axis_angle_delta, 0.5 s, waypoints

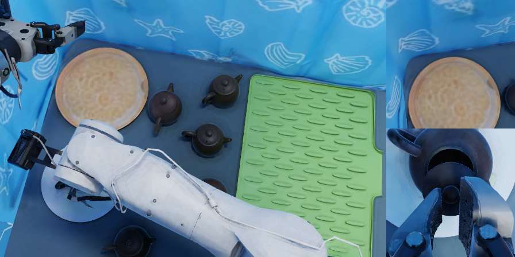R 345 250 83, 6 37 -93, 98 -17 0, 12. L 547 285 335, 85 -15 -50, -15 -99 5, 120. Camera 214 -18 920, 29 5 -95, 17 -98 0

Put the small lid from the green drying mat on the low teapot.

right position: 0.1 0.9 -0.8; rotation: -0.06 -0.24 0.97 0.1; gripper: 0.5
left position: 0.0 0.0 0.0; rotation: -0.85 -0.04 0.52 0.1
